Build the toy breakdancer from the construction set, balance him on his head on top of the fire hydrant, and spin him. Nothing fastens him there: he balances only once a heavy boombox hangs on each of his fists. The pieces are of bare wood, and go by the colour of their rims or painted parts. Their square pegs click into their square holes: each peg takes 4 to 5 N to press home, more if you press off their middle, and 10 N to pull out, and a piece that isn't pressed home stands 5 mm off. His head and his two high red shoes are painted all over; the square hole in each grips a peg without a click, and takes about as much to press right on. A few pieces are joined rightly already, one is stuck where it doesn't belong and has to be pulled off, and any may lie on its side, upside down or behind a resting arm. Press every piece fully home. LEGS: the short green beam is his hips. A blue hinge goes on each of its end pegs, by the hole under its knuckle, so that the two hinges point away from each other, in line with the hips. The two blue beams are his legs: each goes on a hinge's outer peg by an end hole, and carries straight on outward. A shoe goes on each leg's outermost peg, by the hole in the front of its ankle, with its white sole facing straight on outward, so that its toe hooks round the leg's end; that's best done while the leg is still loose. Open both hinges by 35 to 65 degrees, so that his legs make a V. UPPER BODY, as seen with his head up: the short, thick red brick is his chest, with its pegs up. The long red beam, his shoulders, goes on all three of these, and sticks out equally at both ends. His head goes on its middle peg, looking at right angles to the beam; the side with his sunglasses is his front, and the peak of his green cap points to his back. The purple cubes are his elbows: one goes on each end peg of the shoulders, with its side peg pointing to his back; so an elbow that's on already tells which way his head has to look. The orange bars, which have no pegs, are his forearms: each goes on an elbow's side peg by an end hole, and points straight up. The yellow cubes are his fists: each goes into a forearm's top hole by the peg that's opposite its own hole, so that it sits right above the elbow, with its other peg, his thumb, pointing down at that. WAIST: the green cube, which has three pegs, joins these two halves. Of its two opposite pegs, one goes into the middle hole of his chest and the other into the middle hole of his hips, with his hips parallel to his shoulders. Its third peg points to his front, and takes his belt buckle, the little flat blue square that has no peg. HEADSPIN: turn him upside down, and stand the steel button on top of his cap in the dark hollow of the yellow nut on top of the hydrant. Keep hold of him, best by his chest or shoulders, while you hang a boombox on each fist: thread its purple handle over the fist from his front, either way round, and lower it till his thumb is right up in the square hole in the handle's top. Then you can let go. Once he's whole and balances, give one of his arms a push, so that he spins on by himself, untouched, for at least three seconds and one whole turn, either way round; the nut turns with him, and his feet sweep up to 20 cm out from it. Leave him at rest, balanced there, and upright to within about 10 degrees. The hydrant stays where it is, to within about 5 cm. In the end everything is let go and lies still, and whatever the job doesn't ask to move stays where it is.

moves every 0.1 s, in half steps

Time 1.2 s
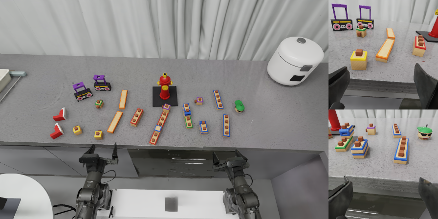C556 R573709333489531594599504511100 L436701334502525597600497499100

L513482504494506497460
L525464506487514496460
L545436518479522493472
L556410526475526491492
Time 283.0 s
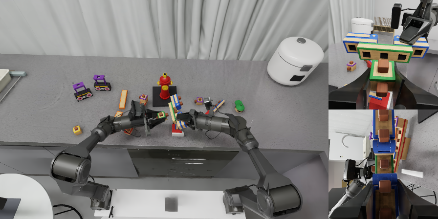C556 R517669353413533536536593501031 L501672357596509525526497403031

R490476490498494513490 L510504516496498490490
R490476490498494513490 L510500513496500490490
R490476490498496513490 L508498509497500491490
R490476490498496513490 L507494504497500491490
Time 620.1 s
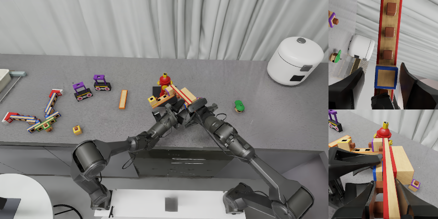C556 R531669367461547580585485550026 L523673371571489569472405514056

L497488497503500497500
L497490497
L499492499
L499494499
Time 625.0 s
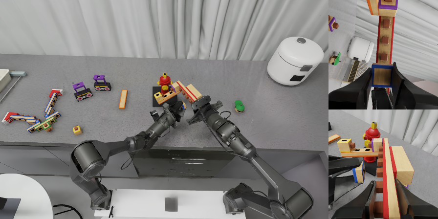C556 R536668370468545583587479545026 L521673372570490571471405514031

R503494497 L499510499
R503496497 L499506499
R503496497
R503496497
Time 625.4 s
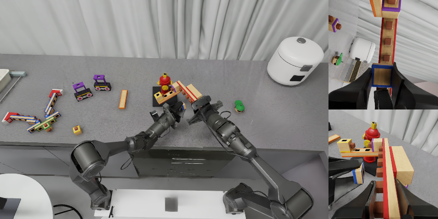C556 R536668370468545583587479545026 L521674372570491571472405516031

R503496497
R503496497
R503498497
L490506501496498504490
L483512503494498508490
L484516515487496518490
L488518528483496528490
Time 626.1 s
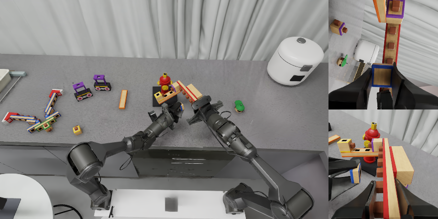C556 R536667370468545583587479545026 L518676372570499572477405521031

L491516531478496532490
L491510528477498534490
L487506518477502534490
L486506511477504534490
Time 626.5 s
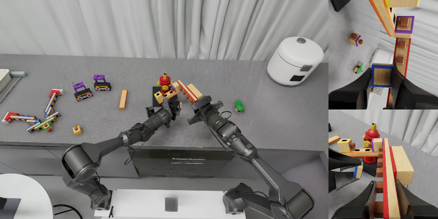C556 R537667370467545583587479545026 L516678376567522571494406535031

L483504500477508531490
L482502493477510531490
L479500481475512529490
L478498474475516529490
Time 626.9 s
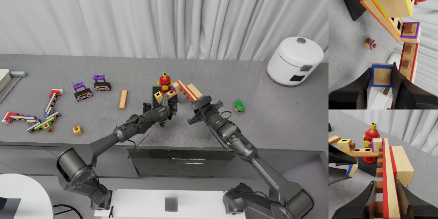C556 R537667370468545583587479545026 L513677375565543563511413547031

L478494463475520529490
L475492454474522528490
L470492446474524528490
L466492441473526526490
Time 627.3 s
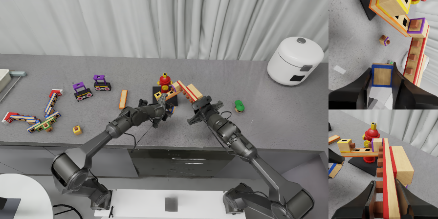C556 R537667370468545583587479545026 L508674369563559550529422556030

L447494457477524531490
L430498473481522535490
L412510510489514535490
L405520539497508534490
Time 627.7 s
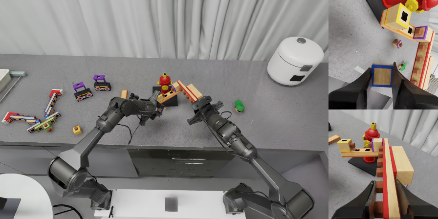C556 R537667370468545583587479545026 L495671368556572541545432557030

L400528558502502531490
L400536566502500531490
L398542565501498533490
L396542562499498531490
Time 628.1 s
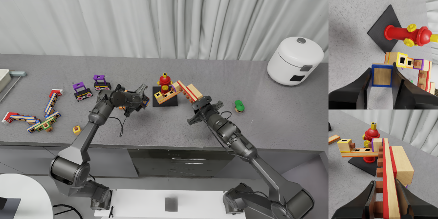C556 R537667370468545583587479545026 L478672379543576548554435554030

L392542555497498531490
L387540550495498530490
L385540542494498528490
L382540536491500528490
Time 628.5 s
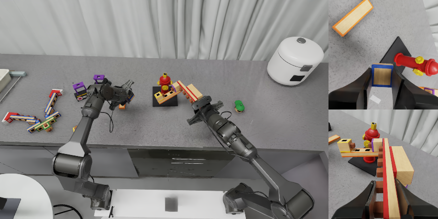C556 R537667370468545583587479545026 L458674388529580552561442555030

L422534520491502520490
L463528505488504511490
L494524497489504503490
L503522494489504500490
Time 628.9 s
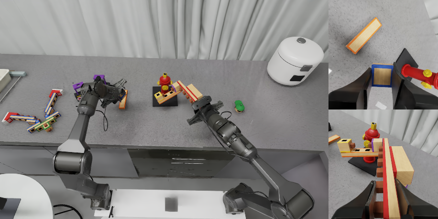C556 R537667370468545583587479545026 L451675390524582553564446555030

L503522494489504500490
L506522494489504500490
L506522494489504500490
L506522494489504500490
L503522494489504500490
L503522494489504500490
L506522494489504500490
L506522494489504500490
L506522494489504500490
L504522493489504500490
L503522494489504500490
L504522496489504500490
L506522494489504500490
L506522494489504500490
L506522494489502500490
L506522494489502500490
L503522494489502500490
L503522494487502498490
L503522494487502498490
L506522494487502498490
L506522494489502500490
L462528504487500507490
L416532511487498515490
L384536512487498521490
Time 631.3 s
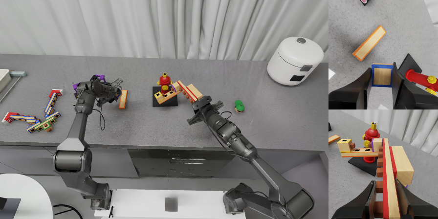C556 R537667370468545583587479545026 L443676392519583553566450556030

L374538508487498524490
L374538499484500524490
L376536492483500522490
L376534484481500521490
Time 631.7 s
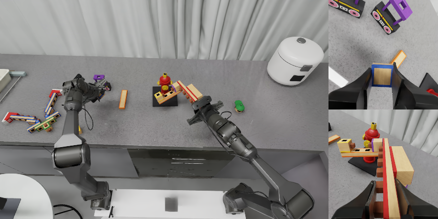C556 R537667370468545583587479545026 L421678393505586551570460559030

L375534476481500521490
L376534469480500519490
L376534464478500518490
L379534455477500517490
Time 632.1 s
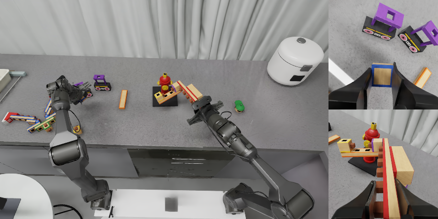C556 R537667370468545583587479545026 L400681390493588547573472563030

L381532451476500515490
L384532443476498512490
L387530437474498511490
L392530429476500509490
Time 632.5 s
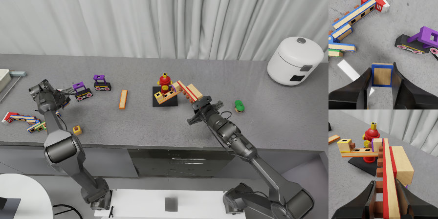C556 R537667370468545583587479545026 L379683382483590540573484566030

L395530423474500508490
L398530418473500507490
L401528412472500505490
L419532419474500502490
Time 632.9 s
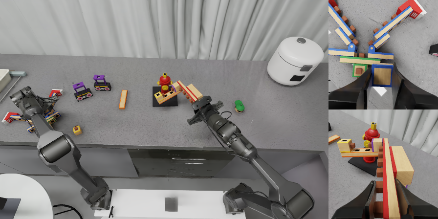C556 R537667370468545583587479545026 L361685371476592531573496569030

L436534425476500498490
L466546450478500491490
L485556467480502485490
L502554479482502484490
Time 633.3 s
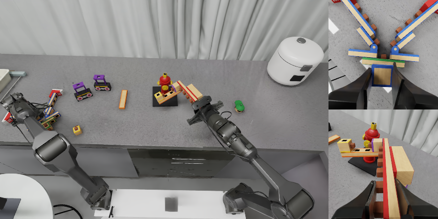C556 R537667370468545583587479545026 L353690365475594525572501569030

L510548485485502484490
L513538485486502486490
L513532485488502487490
L514526483489500488490
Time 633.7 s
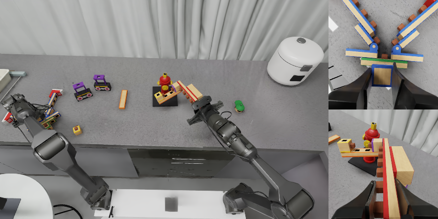C556 R537667370468545583587479545026 L353693365477595523572501569030

L514522483489500488490
L514520483489500488490
L514520483489500488490
L514520483490500490490
L514518483490500490490
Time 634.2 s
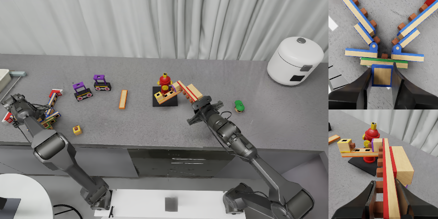C556 R537667370468545583587479545026 L353693365478595523572501569030

L514518483490500490490
L514518483490500490490
L514518483490500490490
L514518483490500490490
L513516485492500491490
L509512489493500493490
